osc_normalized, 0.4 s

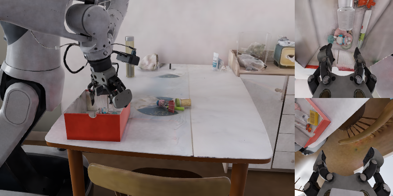R 373 -366 203, 17 20 -97, 76 -64 0, 119. L 250 -55 72, -1 1 -100, -96 -29 0, 62. Camera 562 -1132 512, -11 93 -36, 99 11 0

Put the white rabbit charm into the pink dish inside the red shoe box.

[0.000, 0.000, 0.000, 0.000, 0.000, 0.000, -1.00, 0.068, 0.226, 0.434, -0.093, -0.029, -0.006, -0.06]
